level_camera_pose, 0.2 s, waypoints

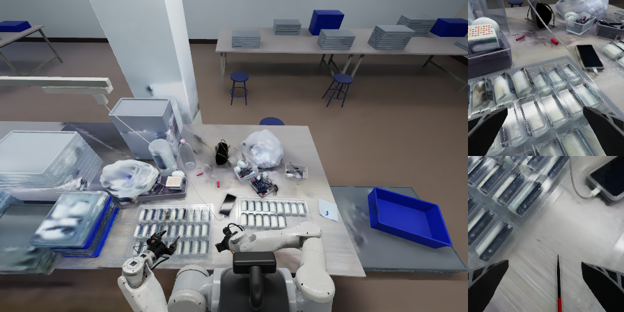R -50 1112 303, -39 86 32, 80 15 59, 80. L -333 1028 307, 33 56 76, 92 -2 -38, 80. Camera 1202, 0 76 64, 100 0 0
R488778326461586532580515559080 L417757327533556576592498462080

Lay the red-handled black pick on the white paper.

R491780322471590533579504561080
